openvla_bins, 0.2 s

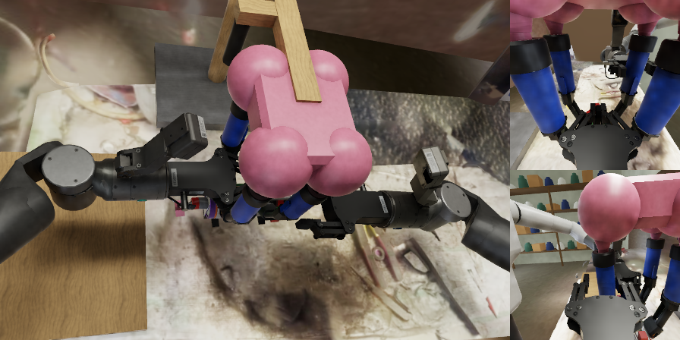R 64 47 555, -90 -7 -43, -15 -88 46, 47. L 6 12 621, 93 0 36, 16 90 -41, 10. Camera 707, 28 -44 -85

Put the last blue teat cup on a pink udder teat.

128 128 128 128 128 128 166 128 127 128 128 129 128 80
